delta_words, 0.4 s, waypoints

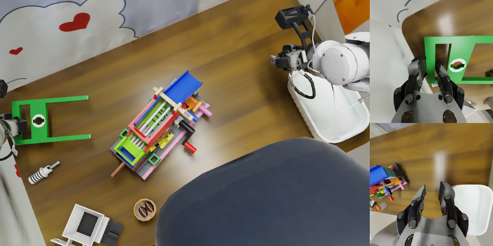R 244 850 361, -36 84 40, 91 22 36, 33. L -459 934 205, -8 93 36, 99 5 9, 21. Camera 1030, 0 98 21, 100 0 0

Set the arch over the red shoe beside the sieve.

R tipaway 0 open 1 L right 41 up 67 away 13 tipaway 9 cw 24 tipleft 3 close 21
